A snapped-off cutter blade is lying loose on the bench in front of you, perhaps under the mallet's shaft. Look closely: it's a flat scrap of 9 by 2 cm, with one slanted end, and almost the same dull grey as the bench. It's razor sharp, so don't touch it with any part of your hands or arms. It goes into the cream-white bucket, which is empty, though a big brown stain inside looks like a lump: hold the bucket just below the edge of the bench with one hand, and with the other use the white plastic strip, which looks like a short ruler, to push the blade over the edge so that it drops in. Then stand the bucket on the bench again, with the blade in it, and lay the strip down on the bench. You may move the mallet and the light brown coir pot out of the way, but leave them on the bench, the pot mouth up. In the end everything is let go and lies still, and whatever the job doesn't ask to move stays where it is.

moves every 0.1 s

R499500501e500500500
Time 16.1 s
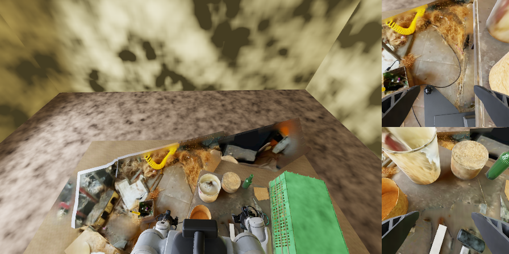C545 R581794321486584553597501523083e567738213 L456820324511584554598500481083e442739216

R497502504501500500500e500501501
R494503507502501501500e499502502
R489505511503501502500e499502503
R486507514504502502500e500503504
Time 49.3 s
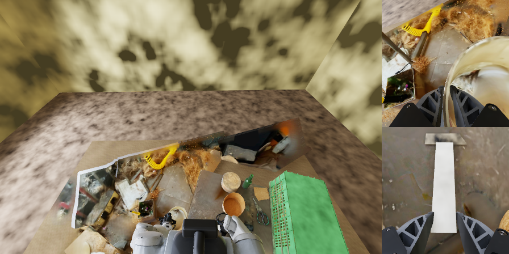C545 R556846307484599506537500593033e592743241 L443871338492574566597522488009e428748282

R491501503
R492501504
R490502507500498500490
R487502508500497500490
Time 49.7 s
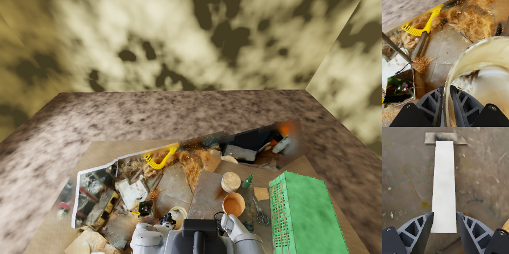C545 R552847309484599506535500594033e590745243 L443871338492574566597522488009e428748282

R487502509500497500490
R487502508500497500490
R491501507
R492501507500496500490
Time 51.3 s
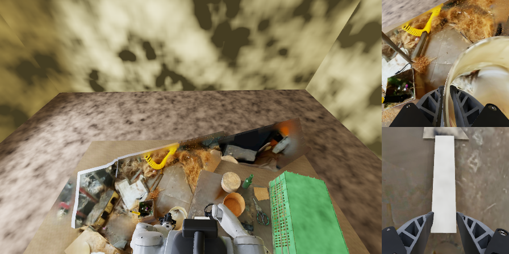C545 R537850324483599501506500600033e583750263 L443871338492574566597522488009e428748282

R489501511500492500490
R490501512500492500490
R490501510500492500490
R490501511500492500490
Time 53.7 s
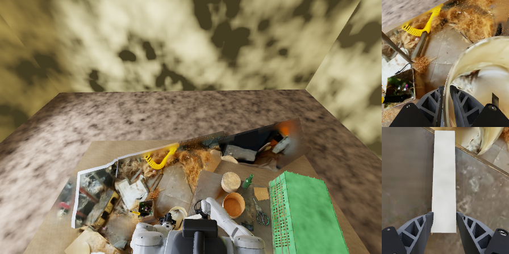C545 R519852331483598496480501598033e569751277 L443871338492574566597522488009e428748282

R496501499
R496500499
R496500500
R496501500
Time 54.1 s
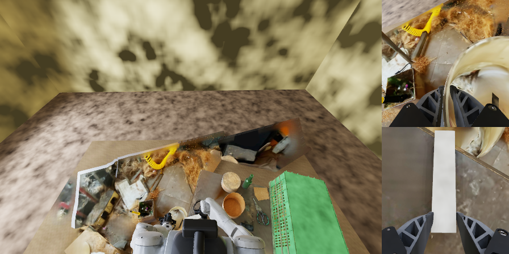C545 R518853331483598496480501598033e569752277 L443871338492574566597522488009e428748282

R496501500
R496500499
R497500500
hold
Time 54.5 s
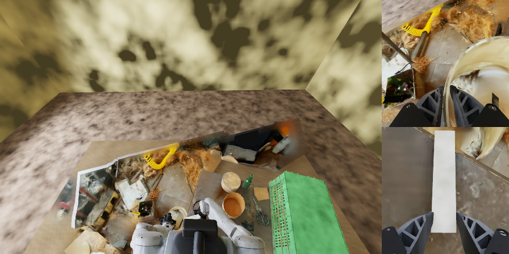C545 R517853330483598496480501598033e568752278 L443871338492574566597522488009e428748282

hold
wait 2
R504501501 L494500502
R508503502 L489500504
R511504503500500501490 L484500505
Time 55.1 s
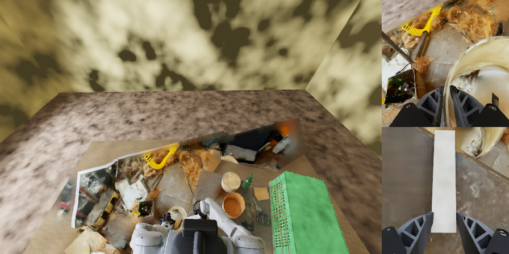C545 R517853331482598496479500598033e568752278 L440871339492575566597522487009e428747282

R514505503 L484500506
R515505503 L485500505
R512504503 L487499505
R512504504500500501490 L493499503
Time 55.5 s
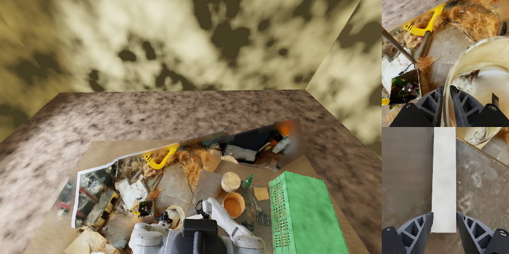C545 R522855332481598496479500598033e570751278 L435871340491574566597522487009e427747282

R514505504 L498499502
R516506504
R516506504500501501490
R513504503
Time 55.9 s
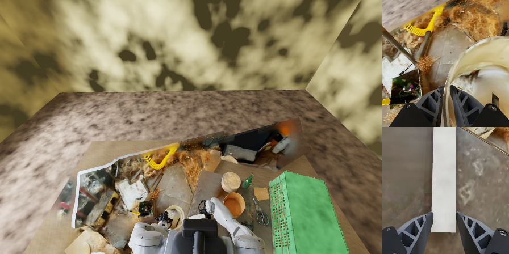C545 R527857333480598496479499598033e571751278 L435871341491574566597522487009e426746282

R509502502 L499494502
R504501502 L499488501
R505501502 L499485501
R506502502 L502486499
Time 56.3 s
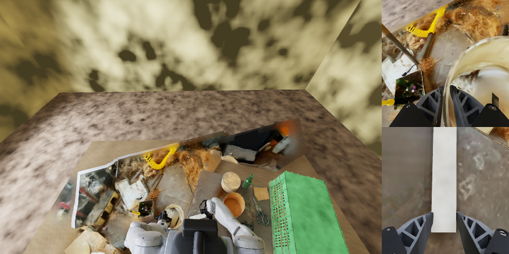C545 R528858333479598496479499598033e572751278 L434866341491574566597522488009e420743283

R506502501 L502487500
R506501501 L501487500
R504501501500500500520 L502487502
R503501501500500500520 L504488504
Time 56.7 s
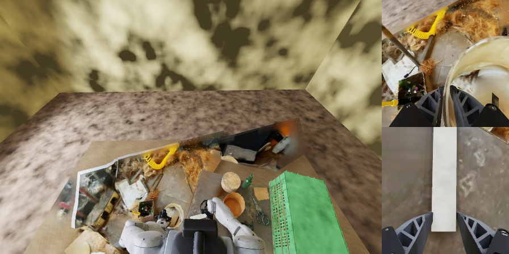C545 R529858333480598496479499598043e572750278 L434861342491574566597522488009e415739284

R502500501500501500516 L504487505
L503487505
L503487505
L504487506
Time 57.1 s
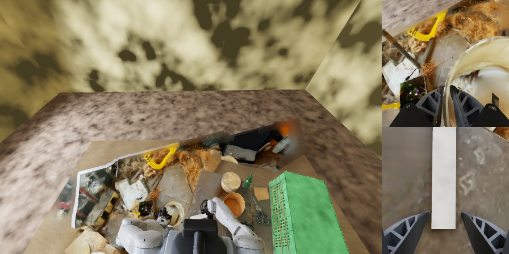C545 R530858333480598496479499598052e572750278 L435855344491574566597522488009e411736286

L503490505
L502490504
L502488504
L503487506
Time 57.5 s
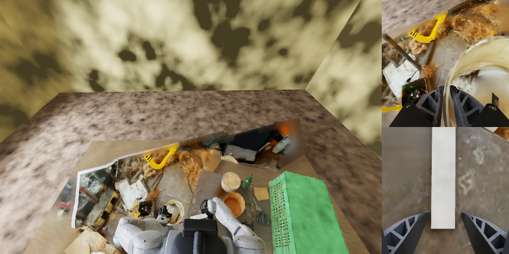C545 R530858334480598496479499598052e572750278 L435850346491574566597522488009e409733286

L504487506
L504487506
L503486507
L502488506
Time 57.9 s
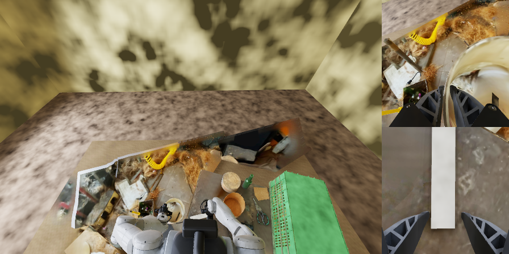C545 R530858334480598496479499598052e573750278 L436845348491574566597522488009e406730287

R500497499 L502488506
R500495499 L503488506
R500494499 L503486507
R500493499 L503486507
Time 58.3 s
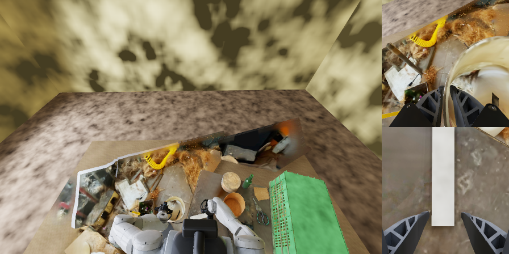C545 R530856334480598497480499598052e574750278 L437840351492574566597522487009e404728288

R500493499 L502487507
R499494499 L503486507
R499495499 L502488505
R517485492500506501500 L504477511
